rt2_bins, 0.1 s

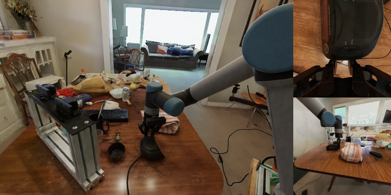R 586 -1 33, 0 1 -100, 57 82 0, 24. Camera 248 503 563, 54 -72 -44, -78 -63 8

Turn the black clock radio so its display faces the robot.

0 119 127 129 128 129 113 184
